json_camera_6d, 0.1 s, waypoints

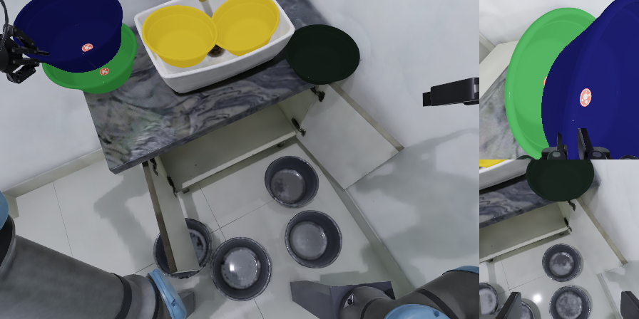R 341 -100 417, -6 -8 99, 99 -10 5, 88. L -520 -271 684, 21 -31 93, 24 -90 -36, 14. Camera 752, 0 -38 -93
{"right": {"position": [0.341, -0.100, 0.417], "rotation": [-0.091, -0.992, -0.089, 0.994, -0.096, 0.050], "gripper": 0.088}, "left": {"position": [-0.520, -0.271, 0.684], "rotation": [-0.948, -0.299, 0.112, 0.243, -0.902, -0.356], "gripper": 0.014}}

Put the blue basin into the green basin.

{"right": {"position": [0.341, -0.100, 0.417], "rotation": [-0.091, -0.992, -0.089, 0.994, -0.096, 0.050], "gripper": 0.088}, "left": {"position": [-0.521, -0.276, 0.686], "rotation": [-0.949, -0.296, 0.110, 0.240, -0.902, -0.358], "gripper": 0.000}}
